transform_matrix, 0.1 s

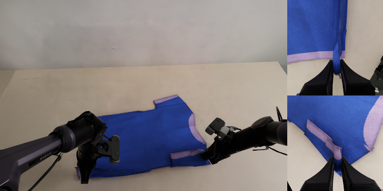R 237 -208 33, 1 53 -85, 62 -67 -41, 12. L 211 206 68, -11 26 -96, -99 -4 10, 12. Camera 9 28 704, 60 -3 -80, -5 -100 0
right matrix: 0.783 0.622 0.015 0.237 0.520 -0.667 0.534 -0.208 0.342 -0.411 -0.845 0.033; gripper: 0.012
left matrix: 0.016 -0.994 -0.109 0.211 -0.966 -0.043 0.256 0.206 -0.259 0.101 -0.960 0.068; gripper: 0.012

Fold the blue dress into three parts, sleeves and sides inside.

right matrix: 0.766 0.641 0.051 0.238 0.521 -0.665 0.536 -0.207 0.378 -0.384 -0.843 0.046; gripper: 0.000
left matrix: 0.010 -0.999 -0.050 0.210 -0.969 -0.022 0.246 0.206 -0.246 0.046 -0.968 0.082; gripper: 0.000
